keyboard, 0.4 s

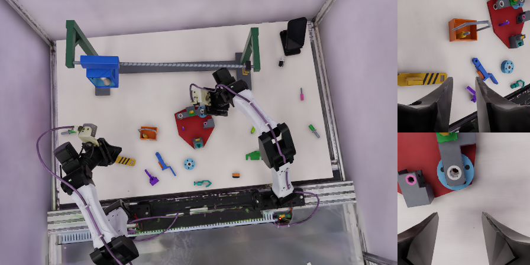R 75 1333 359, -47 88 -5, -6 2 100, 57. L -290 1207 172, 42 61 67, 87 -48 -10, 27. Camera 1391, 1 98 19, 100 -1 0

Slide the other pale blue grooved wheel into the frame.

R> x1
